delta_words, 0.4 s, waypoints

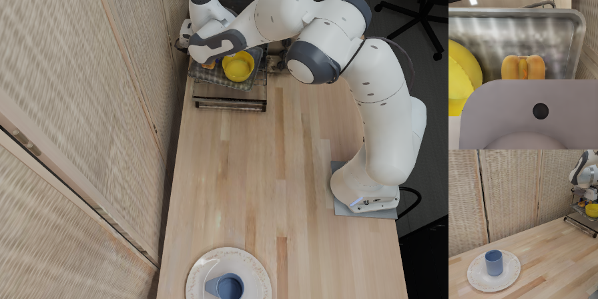R -53 982 886, 4 99 12, -97 0 26, 46. Camera 1127, 0 89 45, 100 0 0

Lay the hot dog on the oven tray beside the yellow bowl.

R left 9 down 18 away 2 tipnear 1 cw 1 tipleft 2 close 46
